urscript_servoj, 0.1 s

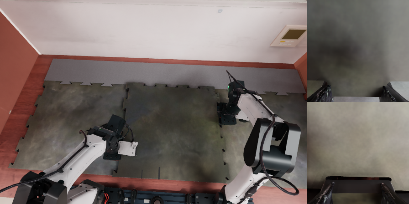R joints -8 114 78 -52 -1 83, 363 -293 34, 1 2 -100, -100 0 -1, 44. L joints -16 78 37 -49 -1 74, 185 196 37, 2 1 -100, -100 1 -2, 43. Camera 43 17 832, 45 3 -89, 6 -100 -1
servoj([-0.1364, 1.9966, 1.3575, -0.9162, -0.0150, 1.4480]) # right
rq_move(134) # right
servoj([-0.2822, 1.3633, 0.6421, -0.8498, -0.0212, 1.2860]) # left
rq_move(137) # left

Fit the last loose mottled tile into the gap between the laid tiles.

servoj([-0.1391, 2.0161, 1.3227, -0.8905, -0.0103, 1.4532]) # right
rq_move(255) # right
servoj([-0.2768, 1.3978, 0.5991, -0.8058, -0.0196, 1.2989]) # left
rq_move(255) # left
